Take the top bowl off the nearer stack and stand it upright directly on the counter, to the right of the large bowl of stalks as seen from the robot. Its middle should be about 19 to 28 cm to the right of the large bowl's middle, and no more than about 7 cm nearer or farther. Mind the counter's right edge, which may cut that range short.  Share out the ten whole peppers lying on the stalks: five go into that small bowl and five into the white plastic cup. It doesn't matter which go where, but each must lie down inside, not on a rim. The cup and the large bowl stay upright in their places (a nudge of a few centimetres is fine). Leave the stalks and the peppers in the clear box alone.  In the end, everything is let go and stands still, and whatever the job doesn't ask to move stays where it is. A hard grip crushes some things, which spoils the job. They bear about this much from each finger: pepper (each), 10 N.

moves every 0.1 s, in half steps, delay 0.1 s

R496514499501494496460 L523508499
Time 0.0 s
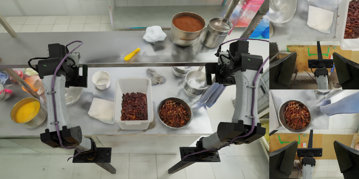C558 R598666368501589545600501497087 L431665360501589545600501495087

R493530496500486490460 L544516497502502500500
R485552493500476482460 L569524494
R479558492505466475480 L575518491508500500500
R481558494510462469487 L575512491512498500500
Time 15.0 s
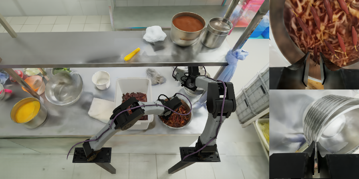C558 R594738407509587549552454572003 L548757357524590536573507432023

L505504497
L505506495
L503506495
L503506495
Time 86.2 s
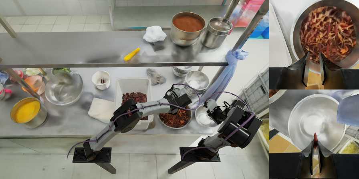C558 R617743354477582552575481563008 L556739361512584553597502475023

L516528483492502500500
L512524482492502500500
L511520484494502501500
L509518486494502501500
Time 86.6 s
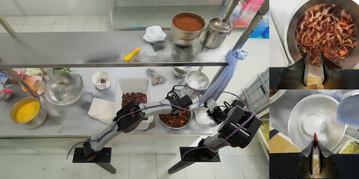C558 R617743354477582552575481563008 L558743360512585552597502475023

L509520486493502503500
L507520485493502503500
L505516485494502501500
L501510484494502501500
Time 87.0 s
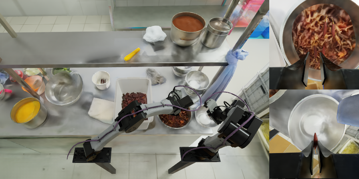C558 R617743354477582552575481563008 L559745360512585551597502475023

L501506484
L499506484
L499506484
L499506485
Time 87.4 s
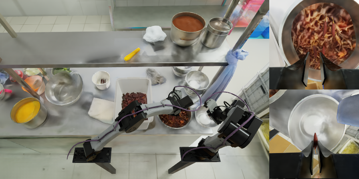C558 R617743354477582552575481563008 L559745360512585551597501475023

L499506485
L498504491
L495504495
L495504497
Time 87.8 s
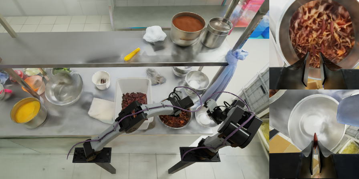C558 R617743354477582552575481563008 L560745358513586549597500474023

L496502499
L494502499
L496502499
L496502499
hold
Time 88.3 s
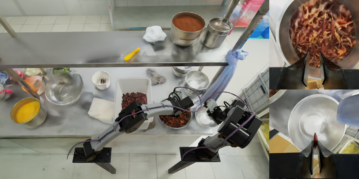C558 R617743354477582552575481563008 L559746358512586549597501474023

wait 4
L499508496
L498518489
L498516489
L511500498
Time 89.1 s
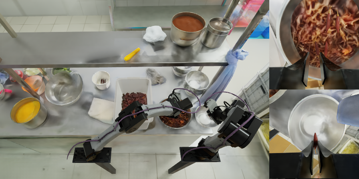C558 R617743354477582552575481563008 L556750356508588547597505474023

L519488506506500491500
L520484510506500491500
L522500513506500491500
L523518515506500489500
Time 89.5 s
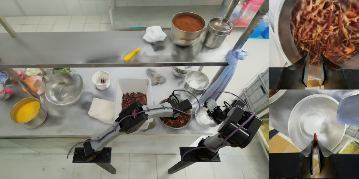C558 R617743354477582552575481563008 L557750356509588547597504474023

L520526512506500491500
L511536506
L507536506
L505536505
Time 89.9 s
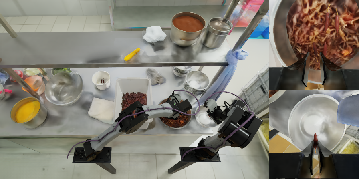C558 R617743354478582552575481563008 L558752356512587548597501474023

L504538503502500500500
L502540500
L502534498
L502526500
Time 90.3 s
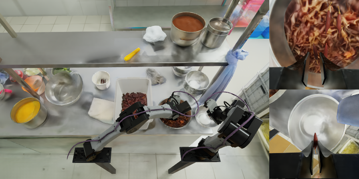C558 R617743354478582552575481563008 L558756356512587548597501474023

L504518503
L505516503
L504516503
L503516505
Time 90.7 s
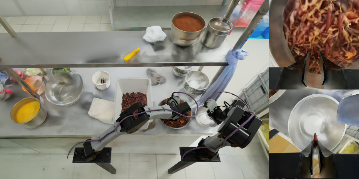C558 R617743354478582552575481563008 L558756356512587548597501474023

L502514502
L500510502
L500506502502498500485
L500504502500498500485
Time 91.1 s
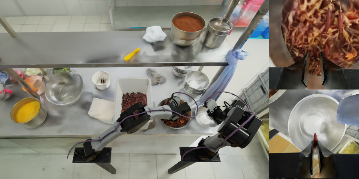C558 R617743354478582552575481563008 L559757356512586549597501474018

L498504502500500502490
L496506499
L494482499
L494458499
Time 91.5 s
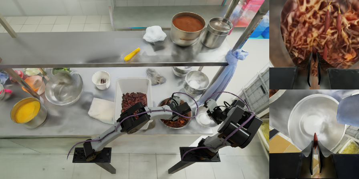C558 R617743354478582552575481563008 L559757356513586549597501474009

L490412498
L486368497502500500500
L473330503507502497500
L484336507508502491500
L475318513515502489500
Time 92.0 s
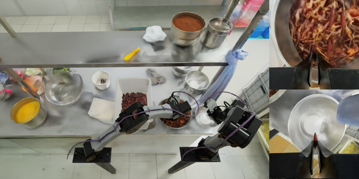C558 R617743354478582552575481563008 L556746355511587549597502474009

L448328516518504493500
L419332518521506498500
L434366515517506497500
L433360527522504494500
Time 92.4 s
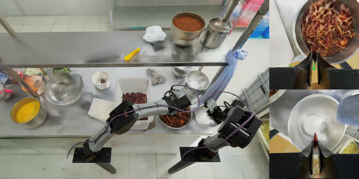C558 R617743354478582552575481563008 L550728355514583554596501472009

L426358530524504495500
L440384524519504496500
L466402524518504492500
L484428517514502493500
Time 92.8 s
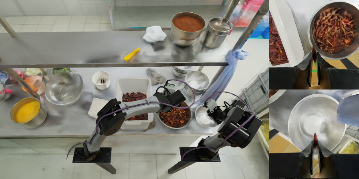C558 R617743354478582552575481563008 L542717357516579559596503471009

L487450512509502496500
L491452512507502495500
L492450511508502493500
L492452511508500493500
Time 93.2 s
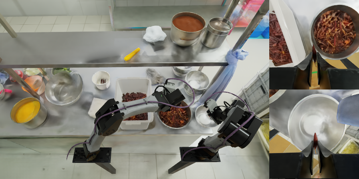C558 R617743354478582552575481563008 L542716358515579560595504470009

L494458509506500493500
L497476505
L500496502
L502506500
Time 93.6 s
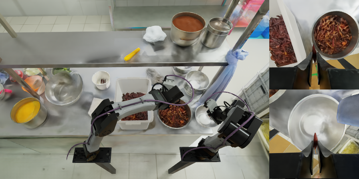C558 R617743354478582552575481563008 L541710359518576562595502470009

L502506498
L502506498
L502506498
L502506498
L502506498
L502506498
L502506498
L502506498
L502506498
L502506498
L502506498
L502506498
L502506498
L502504500
L500504500
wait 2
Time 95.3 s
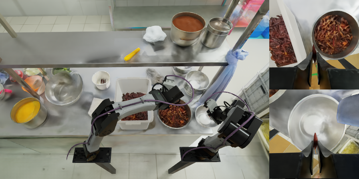C558 R617743354478582552575481563008 L541710359518577562595502470009

hold
R501518504500498500500 L473500503502498500500
R500534510502494498500 L447500507502496498500
R499556514502492498500 L420498512504494499500
R497576516502488498500 L410472518509494494500
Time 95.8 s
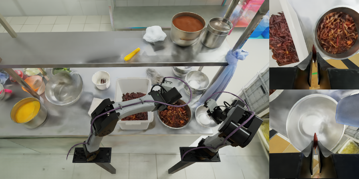C558 R618745355478582553575480563008 L533717359512579560596506472009

R491584514502490498500 L418452522513496486500
R488582518505488497500 L424452521515498485500
R488568520507490497500 L422462521513500488500
R490558518507492497500 L423472519512500490500
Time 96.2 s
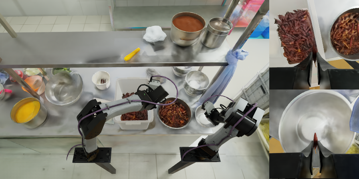C558 R618757356476582551574481565008 L518714362511576564597505477009

R489538512505494497500 L423474517510502490500
R487526505502494498500 L423474515510502490500
R484518499502496500506 L425472515512502490500
R481518492499496504506 L425472517512502490500
